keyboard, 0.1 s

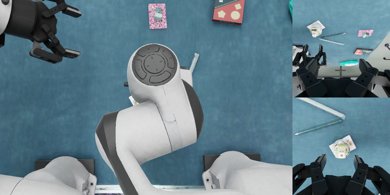R 29 738 105, 1 100 -1, -2 -1 -100, 57. L -133 602 226, 71 70 1, 0 0 100, 85. Camera 869, 4 99 14, 100 -4 0

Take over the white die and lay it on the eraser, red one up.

R> r9 z28
